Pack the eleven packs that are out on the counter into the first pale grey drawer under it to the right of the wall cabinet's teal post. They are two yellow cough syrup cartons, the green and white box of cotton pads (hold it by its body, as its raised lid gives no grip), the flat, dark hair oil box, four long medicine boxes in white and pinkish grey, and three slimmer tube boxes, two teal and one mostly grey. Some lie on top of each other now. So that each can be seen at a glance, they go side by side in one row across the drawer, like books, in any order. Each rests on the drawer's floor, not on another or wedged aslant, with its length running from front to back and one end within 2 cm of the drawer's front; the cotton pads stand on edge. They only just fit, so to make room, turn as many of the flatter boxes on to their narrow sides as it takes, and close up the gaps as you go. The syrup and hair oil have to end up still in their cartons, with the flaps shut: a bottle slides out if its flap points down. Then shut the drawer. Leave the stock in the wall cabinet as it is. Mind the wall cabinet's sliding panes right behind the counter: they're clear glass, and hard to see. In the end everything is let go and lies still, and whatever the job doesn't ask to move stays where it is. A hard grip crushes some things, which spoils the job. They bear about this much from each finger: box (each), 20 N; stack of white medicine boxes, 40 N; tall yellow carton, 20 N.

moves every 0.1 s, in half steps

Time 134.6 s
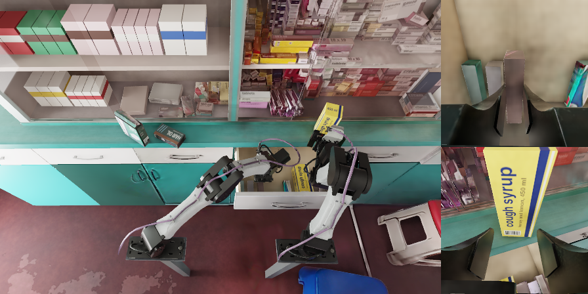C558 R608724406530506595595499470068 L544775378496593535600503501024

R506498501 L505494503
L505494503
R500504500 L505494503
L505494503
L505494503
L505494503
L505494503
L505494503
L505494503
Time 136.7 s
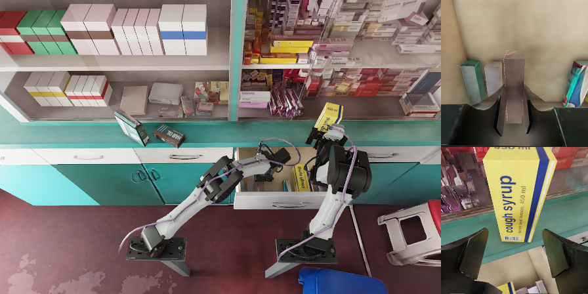C558 R608723408530504595595499470086 L545774379497593536600502501024

R512508509
R511508504
R507512499
R503512498
R503512498
R503512498
R503512498
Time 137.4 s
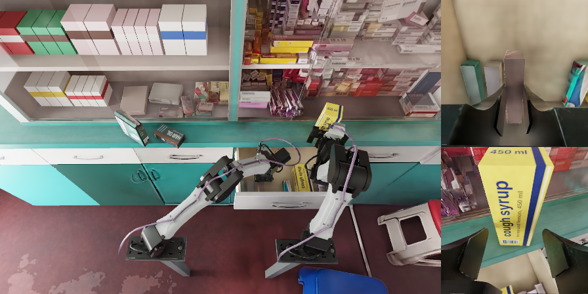C558 R610723409531503595595499469086 L545774379497593536600502501024

R503510498
R500508500
R497504500
hold
hold
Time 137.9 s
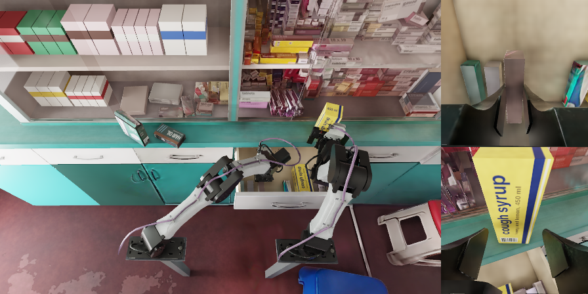C558 R610724409531505595595498469086 L545774379497593536600502501024

hold
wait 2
R502500509503500500500 L500520490496500501500
R504498518 L501538479490500500500
R506498523504502499500 L498552471487500500500
R505496526 L491568463485498504500
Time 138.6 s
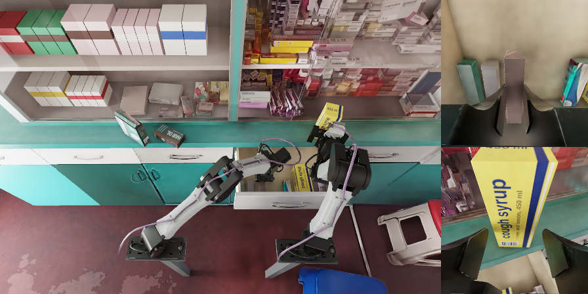C558 R611725411531504595595499469086 L546775378499594534600500501024

R504498518 L488568466488498504500
R504498518504502499500 L477564467489498506500
R505500519 L466552470492498503500
R505500516 L467544478494498505500
R504496515 L472528484
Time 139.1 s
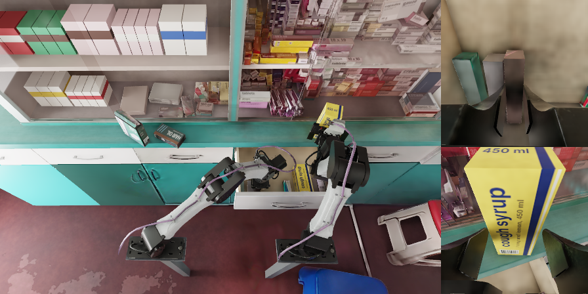C558 R612725415531503595595499469086 L541784372495596528600505500024

R503496510 L488504497
R504498512503502500500 L482502496
R503504510 L482494499
R502504509 L482496499
R502502509 L480500498
